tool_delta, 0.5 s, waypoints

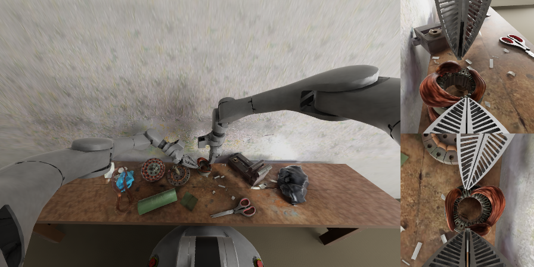R 66 532 494, -8 99 13, -8 -14 99, 3. L -27 572 495, 78 61 -13, -16 0 -99, 0. Base. Camera 638, 0 54 84, 100 0 0

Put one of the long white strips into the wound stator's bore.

R524506509500500500498 L498501502500500500500 B500500500
